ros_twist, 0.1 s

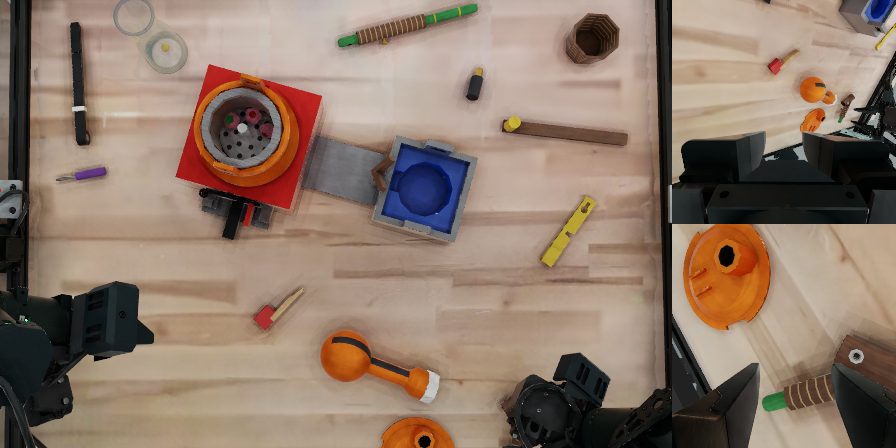R -230 -210 71, -23 41 -88, 74 -51 -43, 39. L -93 218 204, -21 -59 -78, 22 -80 56, 35. Camera -4 4 865, 4 1 -100, -1 -100 -1

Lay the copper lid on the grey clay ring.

right_twist: {linear: {x: 0.011, y: 0.084, z: 0.005}, angular: {x: 0.13, y: -0.26, z: 1.53}}
right_gripper: {position: 0.042}
left_twist: {linear: {x: 0.000, y: 0.000, z: 0.000}, angular: {x: 0.00, y: 0.00, z: 0.00}}
left_gripper: {position: 0.035}
